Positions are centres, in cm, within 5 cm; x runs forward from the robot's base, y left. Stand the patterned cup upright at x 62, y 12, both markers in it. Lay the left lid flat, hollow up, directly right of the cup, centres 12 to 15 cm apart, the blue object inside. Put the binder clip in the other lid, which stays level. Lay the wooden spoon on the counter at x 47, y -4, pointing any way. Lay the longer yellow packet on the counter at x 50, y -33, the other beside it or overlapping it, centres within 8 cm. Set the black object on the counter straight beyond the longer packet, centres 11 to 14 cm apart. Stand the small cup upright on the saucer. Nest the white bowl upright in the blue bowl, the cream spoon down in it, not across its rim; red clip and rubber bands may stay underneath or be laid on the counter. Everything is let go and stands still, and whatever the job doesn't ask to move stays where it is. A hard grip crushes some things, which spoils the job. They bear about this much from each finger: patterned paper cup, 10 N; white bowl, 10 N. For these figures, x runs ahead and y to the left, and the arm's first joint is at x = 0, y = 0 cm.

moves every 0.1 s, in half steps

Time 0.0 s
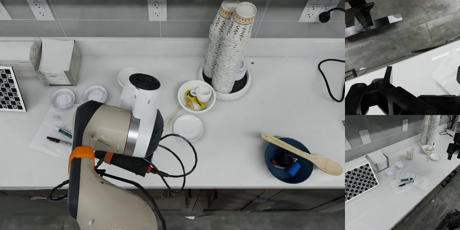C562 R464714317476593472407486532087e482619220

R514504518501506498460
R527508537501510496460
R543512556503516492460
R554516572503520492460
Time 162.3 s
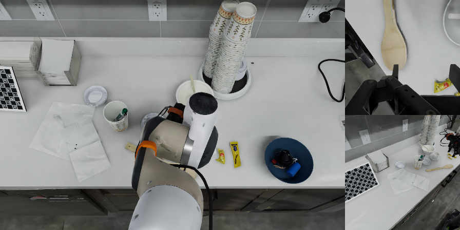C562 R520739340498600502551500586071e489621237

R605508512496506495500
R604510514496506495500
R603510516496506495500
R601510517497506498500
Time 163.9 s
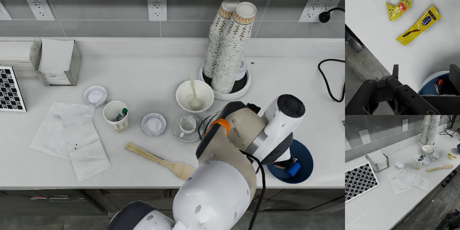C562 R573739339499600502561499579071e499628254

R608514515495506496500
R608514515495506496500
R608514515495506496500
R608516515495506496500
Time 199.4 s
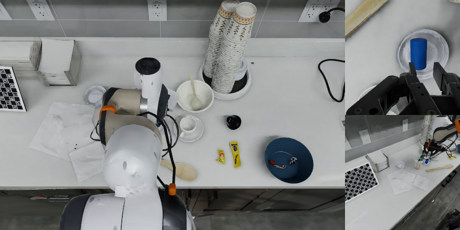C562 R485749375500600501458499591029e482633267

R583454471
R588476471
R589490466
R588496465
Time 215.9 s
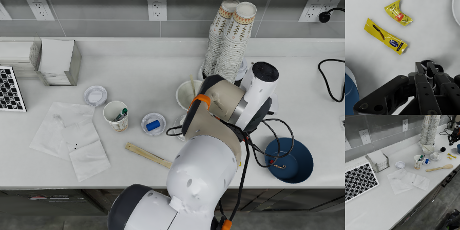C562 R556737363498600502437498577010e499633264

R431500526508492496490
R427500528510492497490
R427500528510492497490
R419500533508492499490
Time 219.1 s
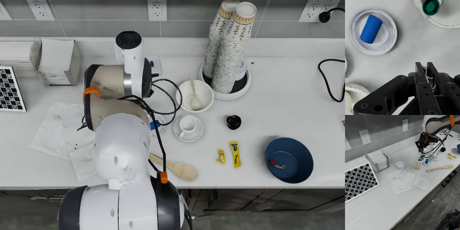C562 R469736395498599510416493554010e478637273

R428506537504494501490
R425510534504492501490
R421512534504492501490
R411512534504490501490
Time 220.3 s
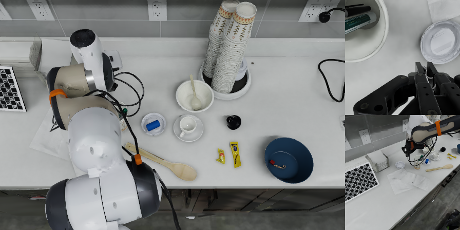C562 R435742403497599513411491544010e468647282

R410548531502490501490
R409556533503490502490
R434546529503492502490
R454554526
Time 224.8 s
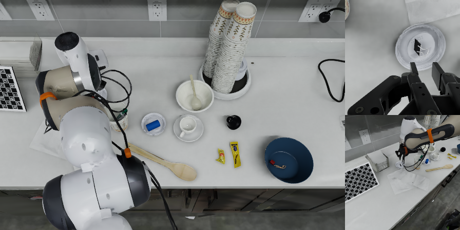C562 R426747409499599516407493535025e463654287

R605490478491470471500
R605494478491468471500
R604494477491470471500
R604490477491470471500
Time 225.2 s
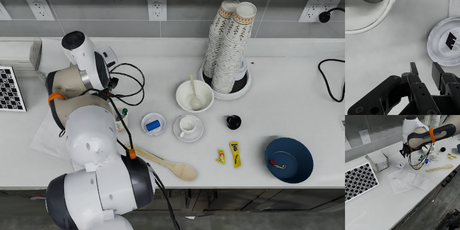C562 R439747409510598516403506523025e465653286

R604488477490472473500
R604488477490472473500
R604488477492472474500
R602488476492472474500
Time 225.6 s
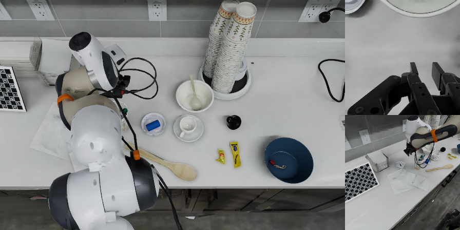C562 R453747409520597516402518511025e467652286

R602488476492472474500
R601486474492472474500
R599486476493470475500
R598488475493470475500
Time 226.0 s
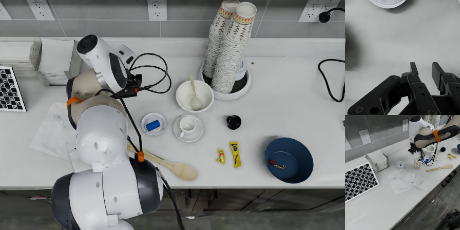C562 R466747407530594516405530499025e469650284

R598488475495468476500
R596488474496468475500
R594488470495470476500
R594488467495470476500
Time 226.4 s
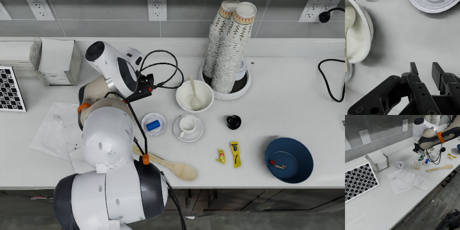C562 R479747406539590519410541487025e471647282

R592488463494472478500
R591488460494472478500
R588488458495472479500
R581488457495474479500
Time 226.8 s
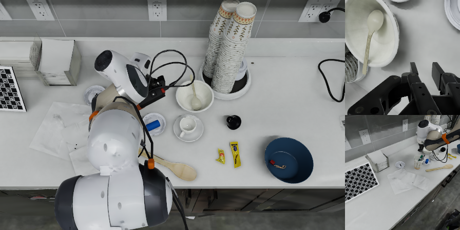C562 R492747403546586522417551476025e474644280

R563486462496478485500
R552486463495480486500
R544486468495482489500
R541486471497484490500
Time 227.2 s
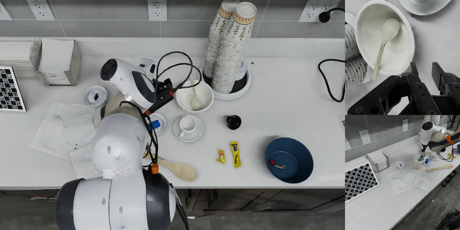C562 R499747399550583524422555470025e475641277

R536486474497486490500
R532486476498486493500
R528488478498488493500
R527488480498488493500
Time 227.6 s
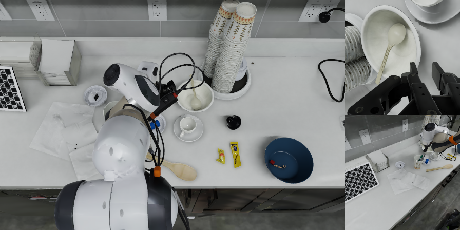C562 R502747397552582526425558467025e476639275

R529488481498488493500
R527486483498488493500
R521486485496490495500
R517486487498492496500
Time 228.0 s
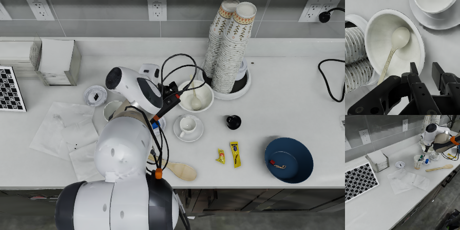C562 R504747396553581527428559464025e476639275

R513486489497494498500
R512486491498494499500
R512488491498494499500
R512488491
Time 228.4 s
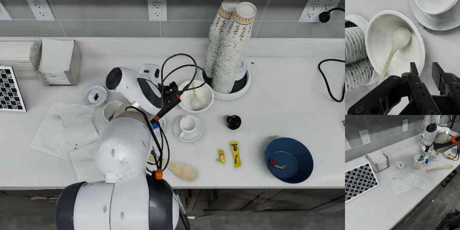C562 R505746396552581527428559464025e476638274

R510488493
R508492493
R502496497
hold
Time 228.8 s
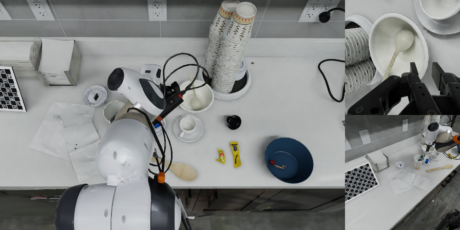C562 R506745395552581528429559462025e477637273

hold
hold
hold
hold
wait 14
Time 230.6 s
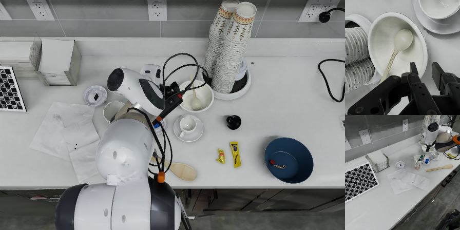C562 R506745395552581528429559462025e477637273

hold
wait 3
R505520504
R510540510
R518560516
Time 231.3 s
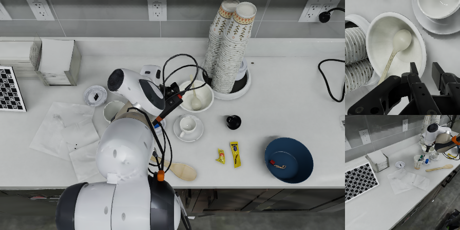C562 R506748395552581527429559462025e477638274

R523566522
R523552522
R526542522
R525532521
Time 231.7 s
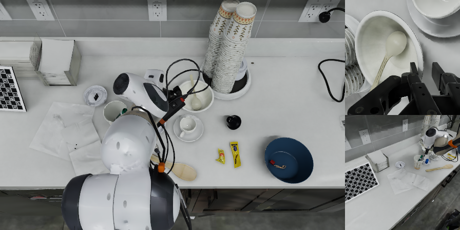C562 R509756397552581527429559461025e477643279

R524526518
R519518514
R518516513
R516514512
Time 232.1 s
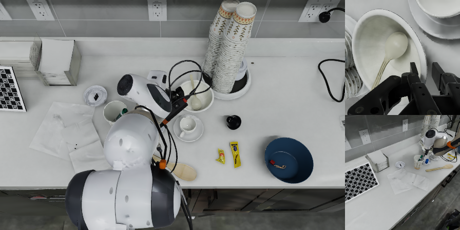C562 R511759398552581527429559461025e477645282

R515512511
R515514511
R516514512
R513510509
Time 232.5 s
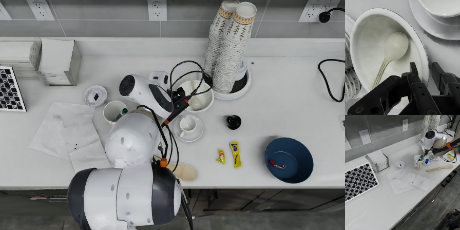C562 R512761399552581527429559461025e478647283

R514510508
R512508507
R511506505
R508502506
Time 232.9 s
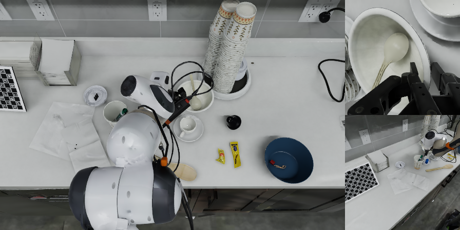C562 R513763400552581527429559461025e478647284

R508500506
R506500505
R508500503
R504500501
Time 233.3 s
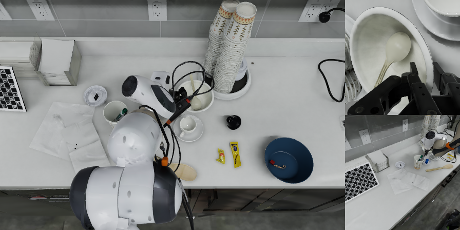C562 R514763400552581528429559462025e478648284

hold
hold
hold
hold
R498500499500500500486
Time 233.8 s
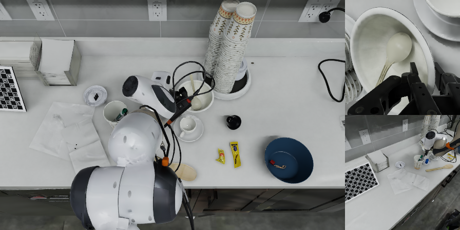C562 R514763401552580528429559462024e478648284

R498500499500500500486
R498500499500500500489
hold
hold
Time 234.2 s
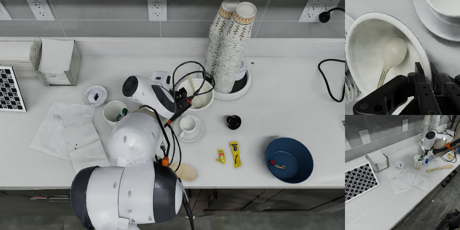C562 R514763401552580528429559462012e478648284

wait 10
R501484498
R501466498
R501450498
R501438498
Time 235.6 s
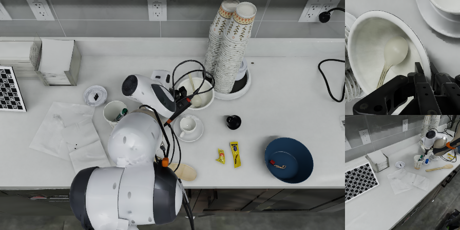C562 R514760402552580529429560463012e478647283

R502442494
R501450488
R502466484493502500500
R501480481491502498500
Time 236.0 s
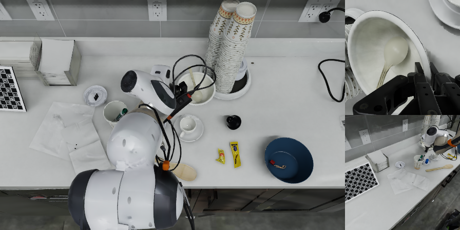C562 R514754403552579531429561464012e479645281

R500488480491502498500
R499492482491500498500
R499492482493500500500
R500490483493500500500
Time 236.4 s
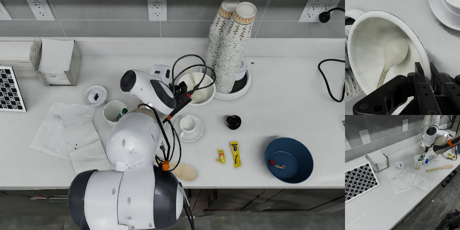C562 R514754402553579530430561463012e479644281

R499490484494500501500
R499492487
R499494492
R499498494
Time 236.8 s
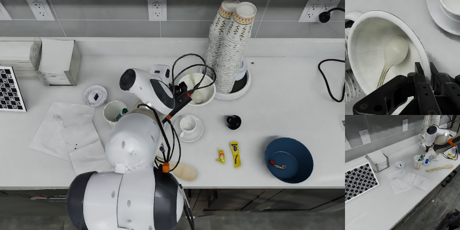C562 R514752400553580528430560462012e479643280

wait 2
R500504503
R502502504
R501502506
R501502506
R501502506
R501502506
R501502506
R501502506
R501502506
R501502506
R501502506
R501502506
R501502506
R508480489500504500500
R516460472499508502500
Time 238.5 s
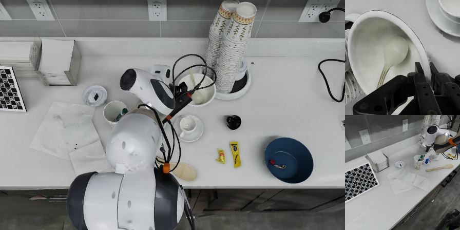C562 R514752400553580528429560463012e479642279

R524444451499510502500
R531430431499512502500
R532432412497512500500
R533440398496512502500
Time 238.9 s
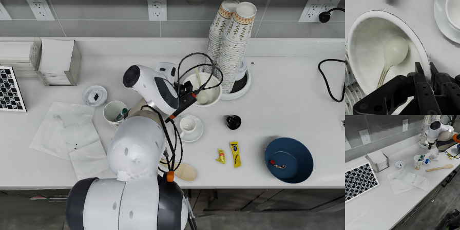C562 R519744396554580526427560467012e481638274

R534458389496512502500
R535470384496512502500
R541482384496514502500
R546488387497514500500
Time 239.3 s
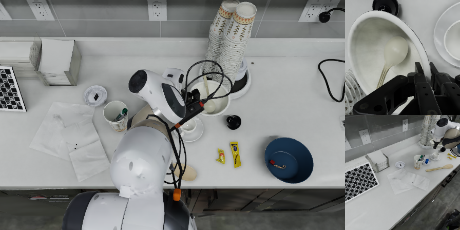C562 R524741384553582522424558470012e483632266

R552490395500512500500
R559490402500512500500
R563490410500512500500
R566490420502512501500
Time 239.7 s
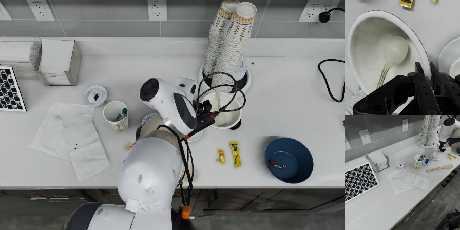C562 R534740372554582517422557475012e485629260

R569490426503512500500
R571492433503510500500
R572494439504510501500
R571494443504508501500
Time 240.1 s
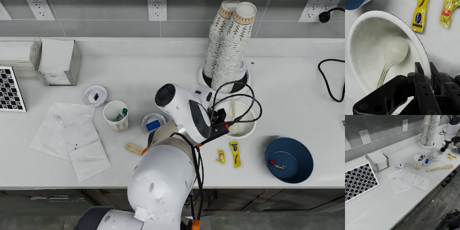C562 R545740364555583512420556481012e488627257

R573494444503508502500
R573494447502506501500
R573494447502506501500
R572494449502506501500
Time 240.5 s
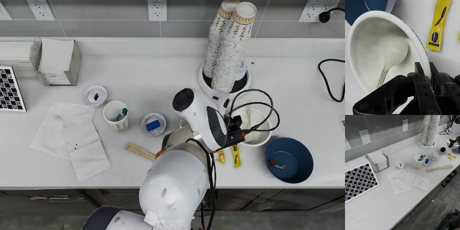C562 R558739358556583509419556485012e491627255

R571494448503506502500
R569496449502506504500
R569496449502506504500
R568498451502508504500
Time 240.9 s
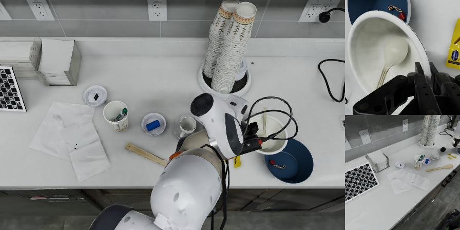C562 R570739351556583506418556490012e493627254

R570498452502508504500
R570500455502508504500
R572502459502508504500
R576504461502510504500
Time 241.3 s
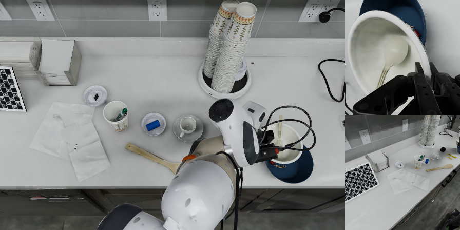C562 R581739344555584503416555495012e496627254

R576508464502508501500
R579514466502506501500
R570528472500506503500
R560540479501504506500
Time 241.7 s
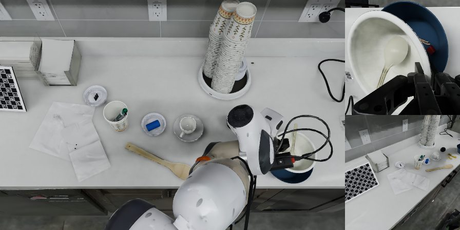C562 R592741338553585501415553499012e499628255

R541536491
R524540498501500506500
R512538504500498507500
R505538506501498508500
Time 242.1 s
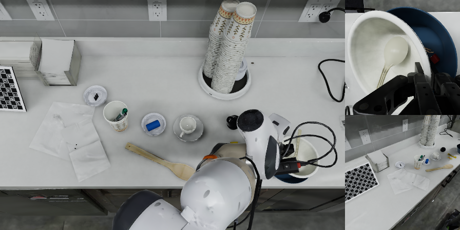C562 R596746336550587500413550500012e501631259

R504528505502498507500
R504524505501498506500
R504520505
R502520504502498504500
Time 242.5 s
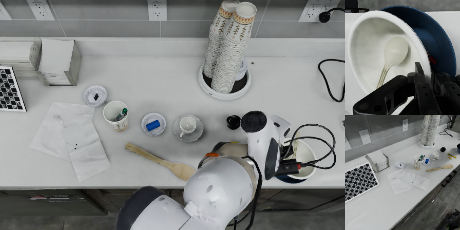C562 R596750337547588499412547500012e502632261

R502514504
R502514504
R503512502
R502512504
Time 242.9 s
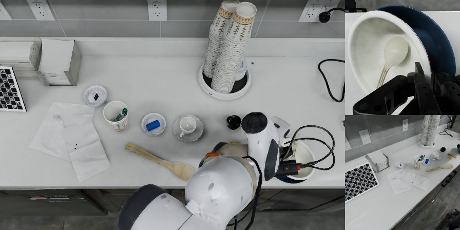C562 R596752337547588499412547501012e503633262

R502514504
R502510504
R502508504
R502504504
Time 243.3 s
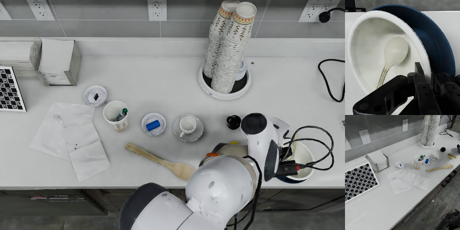C562 R596754337546589499411546500012e503633262

R502502504
R502500504
R502500504
R502500501502498501507
R502502501502498501507
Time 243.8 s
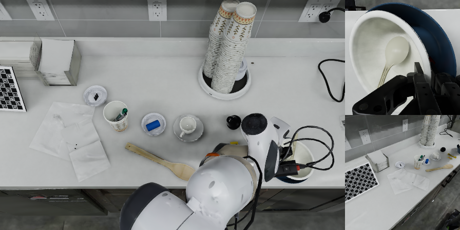C562 R596753337546589501411546500016e503633262

R500502500500498500506
hold
hold
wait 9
R487474498
